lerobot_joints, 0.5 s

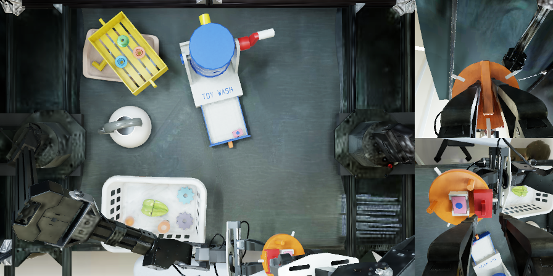R joints 31 -7 -11 3 81 -57, -217 -126 344, -26 33 -91, 6 94 33, 26. L joints -33 39 -5 136 62 21, -241 -139 256, 10 -95 29, 97 3 -26, 12. Camera 8 16 870, 1 -1 -100, 0 -100 1
{"right_j1.pos": 30.5, "right_j2.pos": -6.5, "right_j3.pos": -10.8, "right_j4.pos": 2.8, "right_j5.pos": 81.1, "right_j6.pos": -57.4, "right_grip.pos": 44, "left_j1.pos": -32.8, "left_j2.pos": 38.5, "left_j3.pos": -5.1, "left_j4.pos": 135.9, "left_j5.pos": 61.9, "left_j6.pos": 21.4, "left_grip.pos": 20}

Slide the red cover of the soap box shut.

{"right_j1.pos": 30.9, "right_j2.pos": -6.4, "right_j3.pos": -7.2, "right_j4.pos": 2.8, "right_j5.pos": 77.5, "right_j6.pos": -57.2, "right_grip.pos": 43, "left_j1.pos": -32.8, "left_j2.pos": 38.5, "left_j3.pos": -5.1, "left_j4.pos": 135.9, "left_j5.pos": 61.9, "left_j6.pos": 21.4, "left_grip.pos": 0}
